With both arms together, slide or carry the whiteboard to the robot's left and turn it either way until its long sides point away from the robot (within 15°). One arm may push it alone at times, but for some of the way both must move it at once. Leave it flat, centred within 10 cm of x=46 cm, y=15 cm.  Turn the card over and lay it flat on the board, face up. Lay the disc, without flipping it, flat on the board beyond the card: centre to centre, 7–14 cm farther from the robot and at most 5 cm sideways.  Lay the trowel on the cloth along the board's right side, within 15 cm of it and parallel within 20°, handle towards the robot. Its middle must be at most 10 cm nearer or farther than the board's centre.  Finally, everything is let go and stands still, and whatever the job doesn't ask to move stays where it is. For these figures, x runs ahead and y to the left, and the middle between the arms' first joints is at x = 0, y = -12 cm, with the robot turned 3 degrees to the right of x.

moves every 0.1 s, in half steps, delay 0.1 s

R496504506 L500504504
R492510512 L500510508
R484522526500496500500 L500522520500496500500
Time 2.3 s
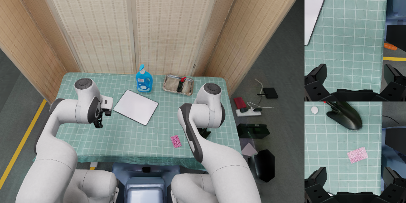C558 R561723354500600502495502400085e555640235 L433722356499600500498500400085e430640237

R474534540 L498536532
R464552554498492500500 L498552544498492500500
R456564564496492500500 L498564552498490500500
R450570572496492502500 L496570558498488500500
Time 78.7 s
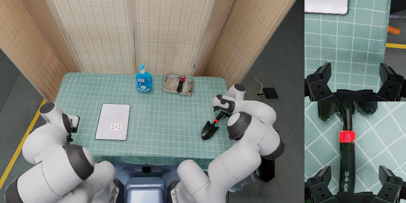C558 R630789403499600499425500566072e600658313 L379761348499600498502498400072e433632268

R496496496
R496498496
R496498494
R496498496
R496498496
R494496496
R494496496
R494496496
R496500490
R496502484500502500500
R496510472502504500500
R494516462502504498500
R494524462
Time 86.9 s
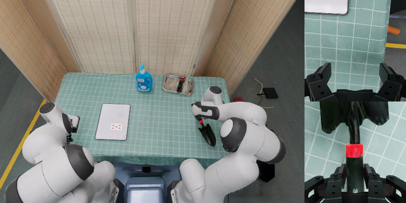C558 R586781390498600498407497464027e586644302 L379761348499600498502498400072e433632268

R438498498506444496490
R438498498508444496490
R438496500508444496490
R440496500508442498490
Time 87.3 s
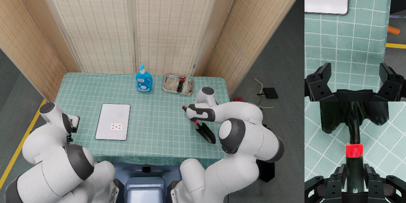C558 R577782389498600497419497442027e585643302 L379761348499600498502498400072e433632268

R440496500508442498490e500500498
R440496502508442498490
R438498502508444498490
R434500504506444500490
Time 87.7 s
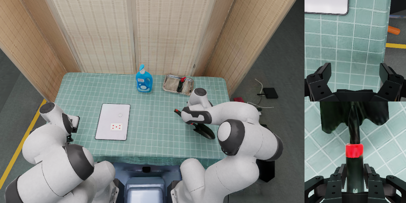C558 R567782387500600498439498421027e583642302 L379761348499600498502498400072e433632268

R430502506506444500490
R428502506506442502490
R426502508506442502490
R424504508506442504490
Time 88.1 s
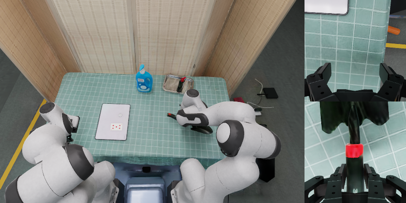C558 R557782385501600498464499407027e582642302 L379761348499600498502498400072e433632268

R422504508504442504490
R420504508504444504490
R420502508504444504490
R420502508502444504490e528526528
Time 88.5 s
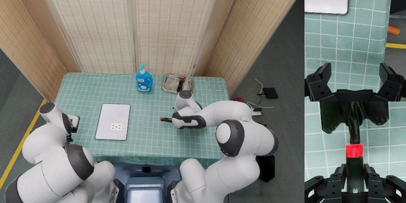C558 R547782384501600499491499400027e582643304 L379761348499600498502498400072e433632268

R420502506502442504490e530528532
R420502508502442504490
R418502510502444504490
R418502512502444504490
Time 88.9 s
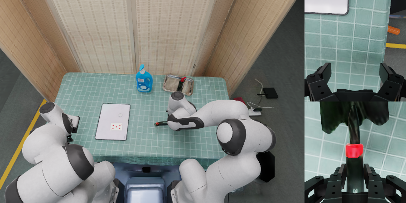C558 R536782382501600499520498402027e583645307 L379761348499600498502498400072e433632268

R418500514502444504490
R416500516504444504490
R416500516504444504490
R416500516502444504490
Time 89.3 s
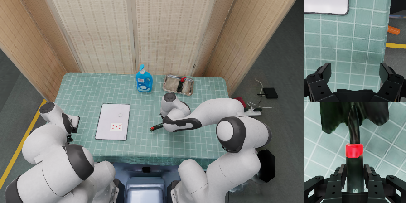C558 R526783380502600499547498412027e583647310 L379761348499600498502498400072e433632268

R416500516502444504490
R416500516502444506490
R414500516502444506490e518548554
R414500514502444506490
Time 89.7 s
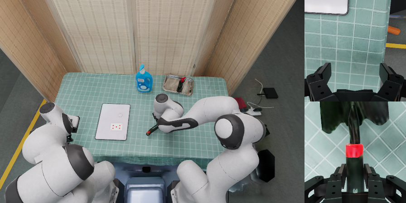C558 R515783379502600499570498429027e582649315 L379761348499600498502498400072e433632268

R414502514502444506490
R412502514500444506490
R412502514500444504490
R410502514502444504490
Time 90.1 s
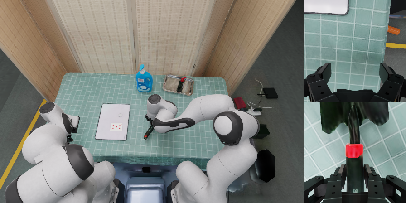C558 R503783377502600499589498455027e581654321 L379761348499600498502498400072e433632268

R410504514502444504490
R412506512502444504490
R416518512500450504490
R420528514500458506490
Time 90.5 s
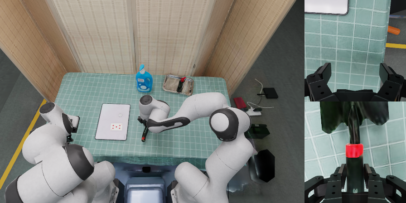C558 R492783376502600499598498482027e579657327 L379761348499600498502498400072e433632268

R440528518500472506490
R452538518500480504490
R462542520502486504490
R464544520502490504490e500562550
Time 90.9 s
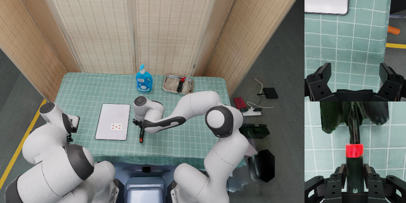C558 R486786375502600499600498495027e576662331 L379761348499600498502498400072e433632268

R466540518502492504490e502562546
R468536518500496504490
R470536518
R472534518
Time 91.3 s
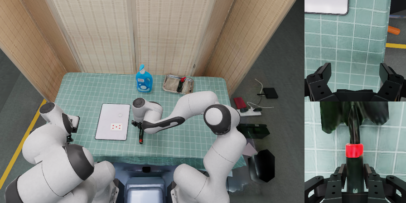C558 R484789375502600499600498499027e576665334 L379761348499600498502498400072e433632268

R472534516
R474530516e504550532
R476526516504502504490e508550530
R478524516
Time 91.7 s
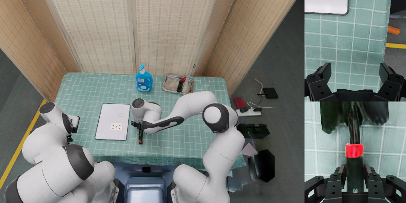C558 R483792375502600498600498500027e576668337 L379761348499600498502498400072e433632268

R478520514
R480516514
R482512514
R484512516
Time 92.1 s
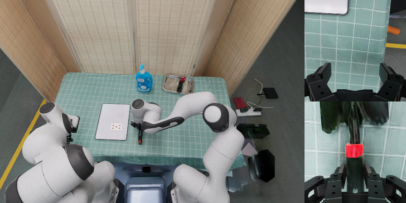C558 R482794375501600499600499501027e577671338 L379761348499600498502498400072e433632268

R486510512
R486508510
R488508508
R488508506
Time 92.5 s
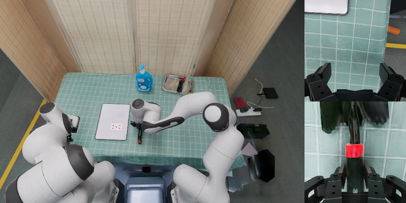C558 R482794376500600499600500500027e577672339 L379761348499600498502498400072e433632268

R488508506
R488508506
R488508506
R488508506
R490508506
R492506504
R496506502
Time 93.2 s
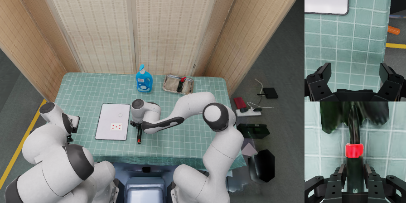C558 R480794377500600500600500499027e577673339 L379761348499600498502498400072e433632268

R498506500
R500504500
R502504498
R502504498
R502504498
R502504498
R502504498
R502504498
R502504498
R502504498
R502504498498498498537
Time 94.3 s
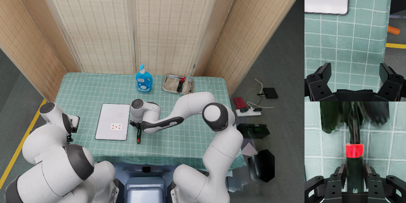C558 R480795377500600500600500498027e577674340 L379761348499600498502498400072e433632268

R502504498498498498537
R502504498498498500537
R500502500500498500529
R500498502500498500520
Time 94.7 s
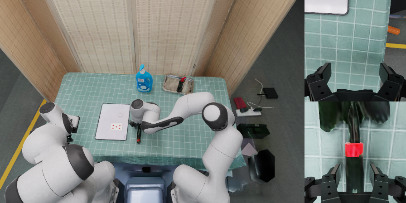C558 R480796377500600499600500499048e577674340 L379761348499600498502498400072e433632268

R500494504500498500511
R500494504
R502494504
R502494502
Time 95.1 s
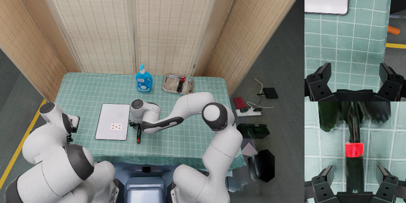C558 R480796377500600499600500498063e577675340 L379761348499600498502498400072e433632268

R502494502
R502494502
R502494502
R502494502
R502494502
R502478502
R502462502
R508426498500500500506
R518396494500500498506
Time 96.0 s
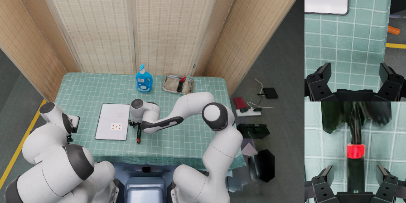C558 R479793378499600499600501499065e578673339 L379761348499600498502498400072e433632268

R542374488500500498510
R566366480502500496506e564422416
R586370470502500496510e576422400
R598376462500500496506
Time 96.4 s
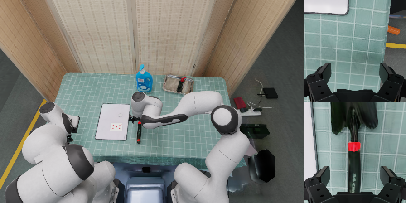C558 R483774379498600500600502499075e586667331 L379761348499600498502498400072e433632268

R598386460500500496509
R594394458
R576420462
R558442464
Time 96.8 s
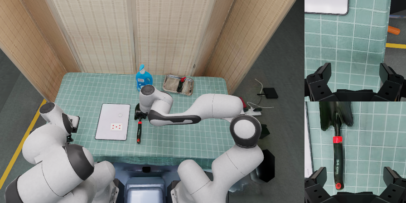C558 R494758377498600500600502499085e596662320 L379761348499600498502498400072e433632268

R536472468
R518490472
R510500476
R506504478
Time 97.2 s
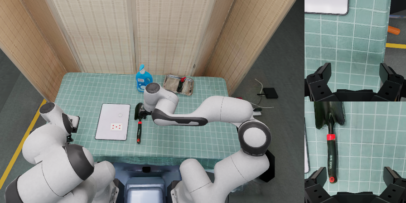C558 R499752375498600501600502499085e601660314 L379761348499600498502498400072e433632268

R506502480
R506502480
R506502482
R506502482
R506502482
R506502482
R506502482
R508500484
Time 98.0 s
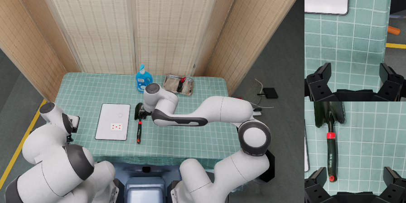C558 R499753374499600500600501499085e601660314 L379761348499600498502498400072e433632268

R508500490
R508500496
R506500500
hold
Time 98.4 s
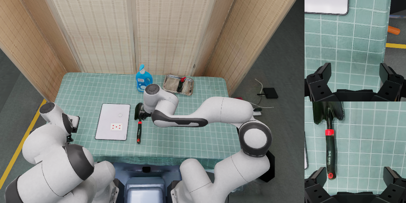C558 R500753372499600500600501499085e601659313 L379761348499600498502498400072e433632268

hold
hold
hold
hold
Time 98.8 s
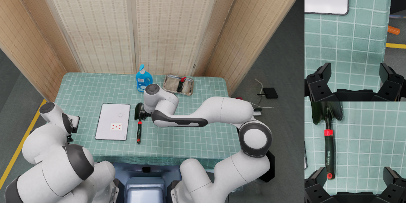C558 R500753372500600500600500499085e600659313 L379761348499600498502498400072e433632268

hold
hold
hold
hold
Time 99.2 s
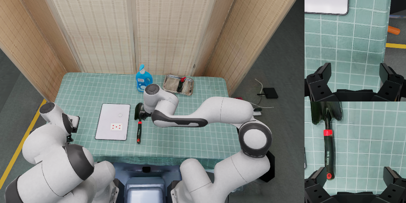C558 R501752372500600500600500499085e600658312 L379761348499600498502498400072e433632268

hold
hold
hold
hold
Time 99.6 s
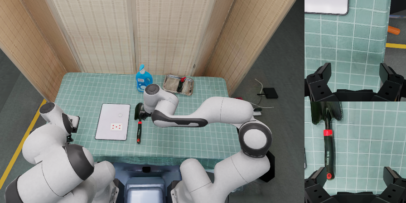C558 R501752372500600500600500499085e600658312 L379761348499600498502498400072e433632268

hold
hold
hold
hold
